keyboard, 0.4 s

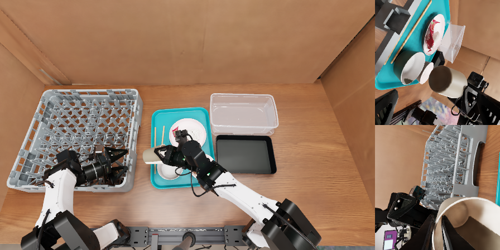R -118 691 234, -87 33 36, 40 91 13, 8. L -252 725 209, 78 41 48, 19 -88 43, 94. Camera 905, -1 90 45, 100 1 0

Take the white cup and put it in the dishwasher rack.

R> d4 r14 w3 k3 e3 j15 x8 L> d18 f3 w3 k7 e2 l10
